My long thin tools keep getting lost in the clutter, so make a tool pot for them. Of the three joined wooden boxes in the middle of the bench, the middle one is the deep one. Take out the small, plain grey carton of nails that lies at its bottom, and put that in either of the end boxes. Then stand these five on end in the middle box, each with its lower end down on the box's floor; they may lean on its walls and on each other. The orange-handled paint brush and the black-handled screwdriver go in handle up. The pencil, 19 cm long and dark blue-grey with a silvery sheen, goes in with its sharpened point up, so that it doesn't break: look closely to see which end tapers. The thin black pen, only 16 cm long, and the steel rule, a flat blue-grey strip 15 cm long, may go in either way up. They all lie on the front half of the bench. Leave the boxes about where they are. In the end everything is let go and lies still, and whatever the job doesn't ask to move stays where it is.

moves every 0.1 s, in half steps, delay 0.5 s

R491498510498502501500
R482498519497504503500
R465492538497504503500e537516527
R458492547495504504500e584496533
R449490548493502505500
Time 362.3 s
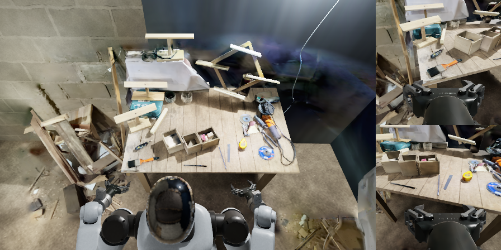C556 R578816362481560578597498525102e568773218 L404813366522558579596501473102e403766217

R452496545491504505500
R448500544489504504492
R444500550488504502492e639464618
R438494559490504502485
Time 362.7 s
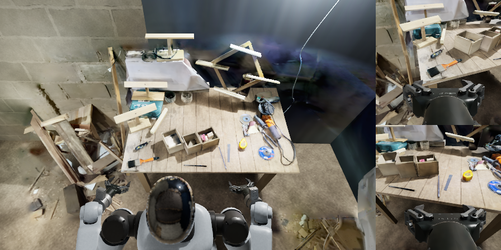C556 R573815368483562577598502520102e578773223 L404813366522558579596501473102e403766217

R438492563488506502490
R437490567487508505485e560524670
R439488571488508502489e532536676
R438488576487510500484
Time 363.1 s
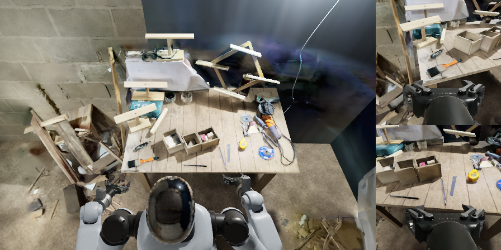C556 R563815378485567573599508513096e603768239 L404813366522558579596501473102e403766217

R433486580485510501489
R423484587484512504483e433564686
R423484594482516502488
R423486587480516503487
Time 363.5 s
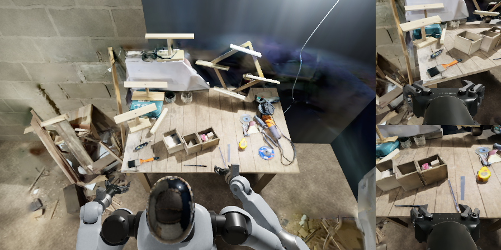C556 R551815390488574566599513504079e614773271 L404813366522558579596501473102e403766217

R429488581481516501492e507376695
R450490586480518492500e499334692
R446490592476520492500
R439490597475520490500
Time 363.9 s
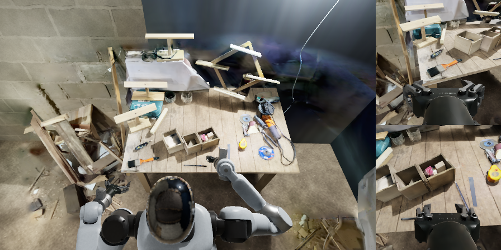C556 R538814405493583555599513492059e608779307 L404813366522558579596501473102e403766217

R437494595473522491500e388378632
R453502581478520491500
R469506567484518491500
R481512537487512494500e435462537
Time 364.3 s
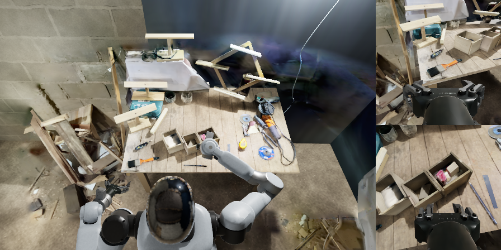C556 R521813420498592540597512477052e598762342 L404813366522558579596501473102e403766217

R491506527492508496500
R500502517
R500500506
hold
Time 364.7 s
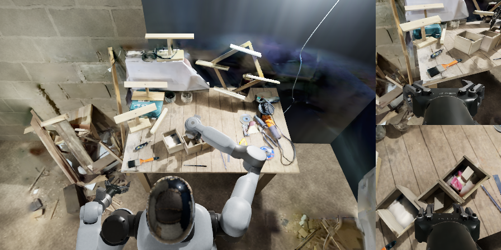C556 R509813434506597523593503464052e581744364 L404813366522558579596501473102e403766217

hold
hold
R504530501499498498500
R508556504499496498500
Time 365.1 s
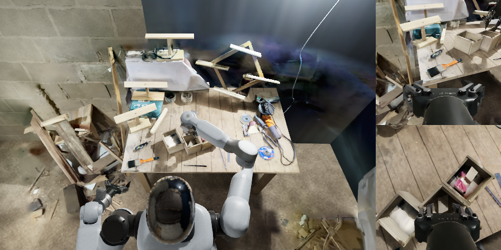C556 R508814438508598520592500460052e574741367 L404813366522558579596501473102e403766217

R506550500
R504542499
R498540501
R499546496
R499536498
R499526498e500500500
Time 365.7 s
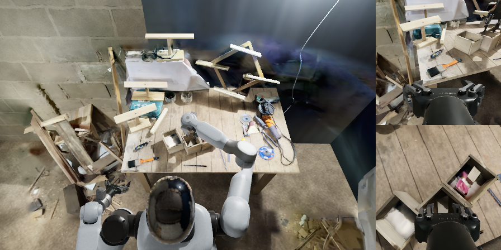C556 R509821438509598519592499462052e573743367 L404813366522558579596501473102e403766217

R499522498e502496499
R501516502
R501512502
R500512500
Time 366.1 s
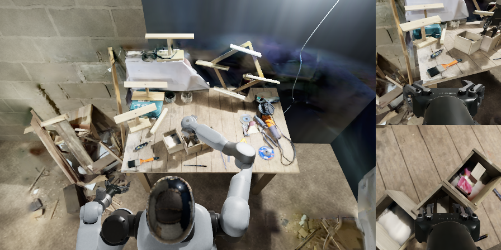C556 R509828439509598520592499462052e573746367 L404813366522558579596501473102e403766217

R499516498
R500516500
R498514501
R498508501501500502474
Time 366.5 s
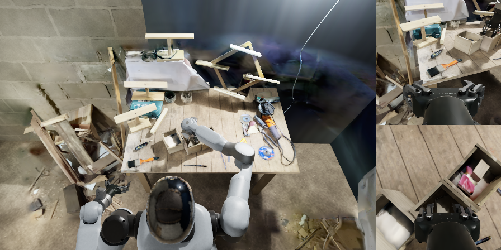C556 R509831439509598520592499462052e572746367 L404813366522558579596501473102e403766217

R497504499501500502474
R499502498500500500482
R499502498500500500489
R500502500500500500490
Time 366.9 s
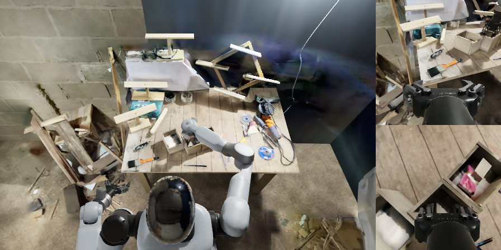C556 R509834439509598520592499462052e572747366 L404813366522558579596501473102e403766217

R500502500500500500490
hold
hold
hold
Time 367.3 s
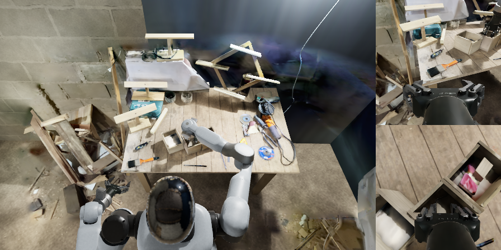C556 R509834439509598520593499462037e572746367 L404813366522558579596501473102e403766217

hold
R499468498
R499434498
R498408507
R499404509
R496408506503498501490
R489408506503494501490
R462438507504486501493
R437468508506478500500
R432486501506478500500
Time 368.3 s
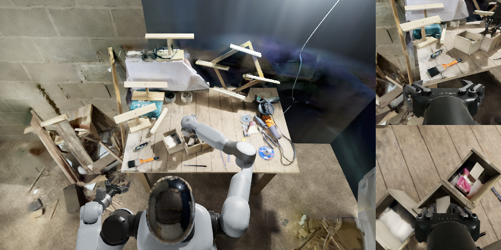C556 R509821438509598519592499462037e573742367 L404813366522558579596501473102e403766217

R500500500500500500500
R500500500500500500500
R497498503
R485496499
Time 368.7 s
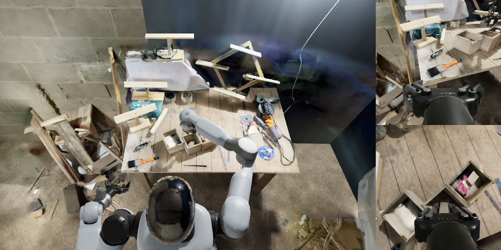C556 R502809439507597522596500471026e572736369 L404813366522558579596501473102e403766217

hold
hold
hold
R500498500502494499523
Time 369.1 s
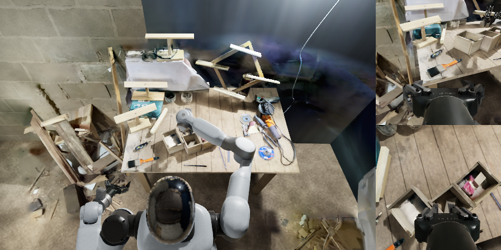C556 R499809439506597523597500474026e570736369 L404813366522558579596501473102e403766217

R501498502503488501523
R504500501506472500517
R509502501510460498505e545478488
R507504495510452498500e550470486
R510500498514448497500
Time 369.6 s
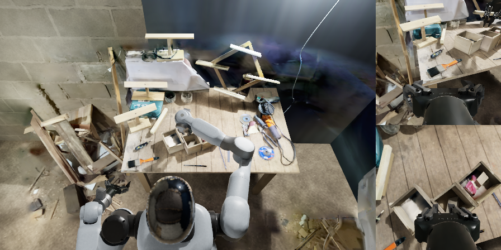C556 R498808439506597524597500476033e571736369 L404813366522558579596501473102e403766217

R511502496513448495500
R510504492511450494500e532412488
R506504494510450492500e506350494
R523496504514450486500
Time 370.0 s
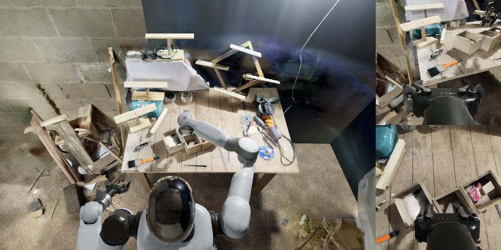C556 R499809439498595530600501503049e576733367 L404813366522558579596501473102e403766217

R522500503512450485500
R515506495509448484500e479418490
R515502501511448483500
R512502498507450485500
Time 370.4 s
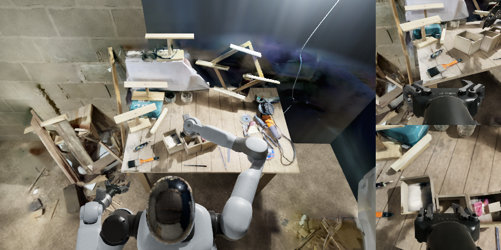C556 R498810438487592536591497541049e583721365 L404813366522558579596501473102e403766217

R509504495505450483500e475456496
R511502500505450483500e461446497
R511502502504448482500
R514502503503450480500
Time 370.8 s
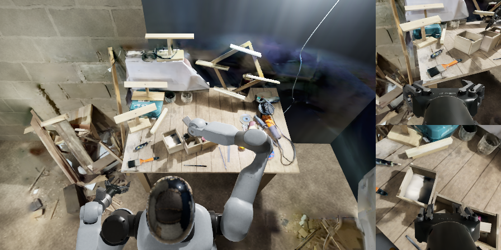C556 R501810439482591538568483572049e580702363 L404813366522558579596501473102e403766217

R512500504501450480500
R508500504499450481500
R510500505498452482500
R508502504495450481500
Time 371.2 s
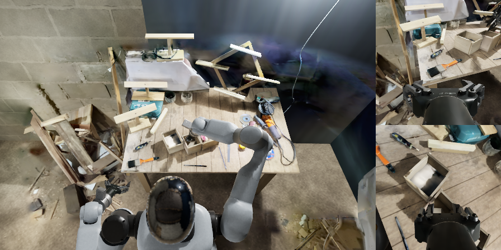C556 R502812438479592533533475591049e575694363 L404813366522558579596501473102e403766217

R509500507495450481500
R507500508494450483500e485528516
R508502505492450484500e494542519
R501504502489452487500
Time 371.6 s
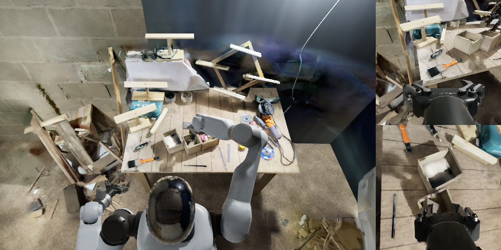C556 R504813437481595524493475596049e567690364 L404813366522558579596501473102e403766217

R501502504489452487500
R501502504486450486500e473548520
R506504504487452488500e480558520
R495504504487456492500
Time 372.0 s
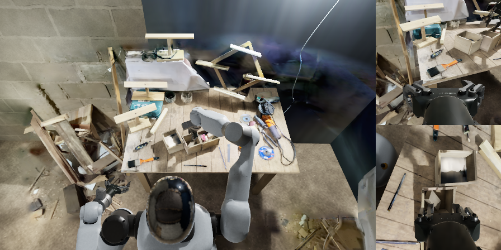C556 R506813437488599512453484587049e560693366 L404813366522558579596501473102e403766217

R499502503489462493500
R498502505492468495500e478542510
R501502504494480496500e493538509
R492504501496490501500
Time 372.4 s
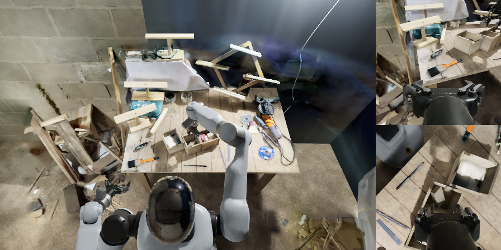C556 R507814436496600498424498564049e554701370 L404813366522558579596501473102e403766217

R496500499498494501500
hold
hold
hold
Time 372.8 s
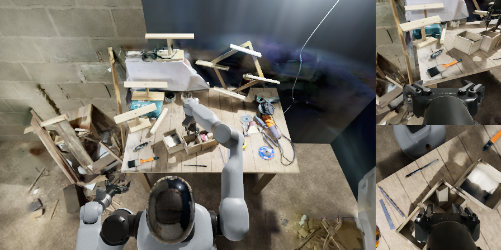C556 R508814437503600491411506545049e550708372 L404813366522558579596501473102e403766217

hold
hold
hold
hold
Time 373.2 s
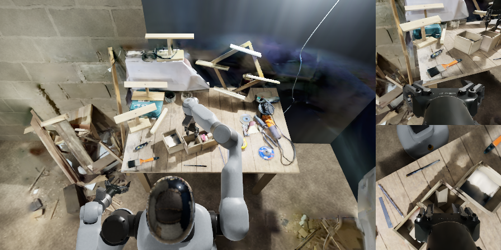C556 R507814437503600491410506542049e550710372 L404813366522558579596501473102e403766217

R500506500
R500510500498502501500
R499512498
R499508498
R499508498498502501500e505518502
R499512498e507524502
R499514498
R502508499
R503508501498502501500
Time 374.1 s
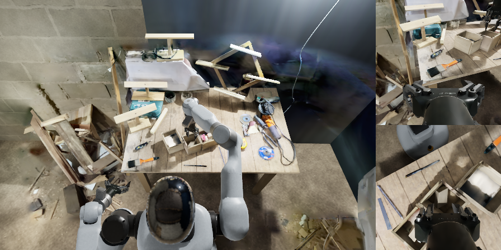C556 R508816436503599490410507543049e550712373 L404813366522558579596501473102e403766217

R502510499
R499512498498504501500
R497508499
R499510498
